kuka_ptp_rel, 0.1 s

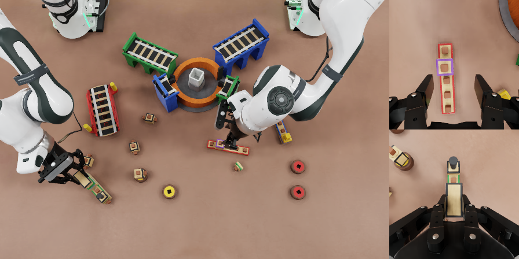R joints -10 33 21 -112 25 164 -63, 693 -380 95, 33 34 -88, 72 -70 0, 31. L joints -8 36 -28 -103 1 140 73, 547 122 106, -7 -27 -96, -97 24 0, 58. Camera 859 22 1059, -33 -1 -94, 0 100 -1

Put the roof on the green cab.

R: PTP_REL {A1 0.20, A2 -0.09, A3 -0.18, A4 -0.02, A5 0.35, A6 0.00, A7 -0.19}
R: GRIP(0.2)
L: PTP_REL {A1 0.02, A2 0.07, A3 -0.01, A4 -0.07, A5 -0.05, A6 0.19, A7 0.10}
L: GRIP(57.7)
